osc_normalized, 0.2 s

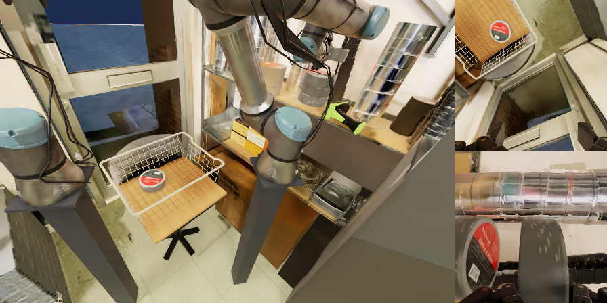R 352 -654 256, 63 -77 -10, 7 -8 99, 51. L 365 419 322, 47 -1 -88, -1 100 -2, 88. Camera -479 -24 395, 76 -22 -61, -20 -98 10

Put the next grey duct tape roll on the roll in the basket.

[0.112, 0.307, 0.025, 0.013, 0.005, 0.177, 0.73, 0.000, 0.000, 0.000, 0.000, 0.000, 0.000, -1.00]
